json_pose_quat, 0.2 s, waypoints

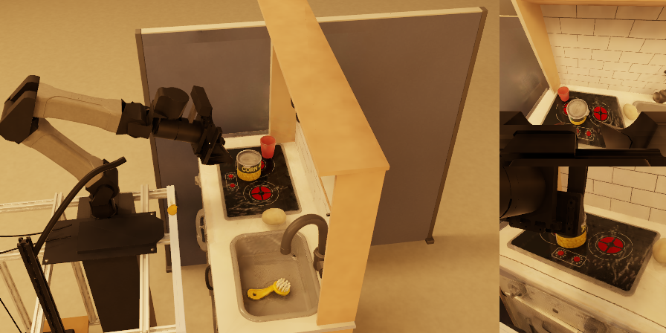R 319 25 173, 91 12 -39, 14 -99 2, 74. Camera 229 -1079 1074, 11 75 -65, 99 -14 0
{"arm": {"position": [0.319, 0.025, 0.173], "rotation": [0.031, -0.830, -0.065, -0.553], "gripper": 0.074}}

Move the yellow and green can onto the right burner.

{"arm": {"position": [0.322, 0.037, 0.153], "rotation": [0.028, -0.837, -0.054, -0.544]}}
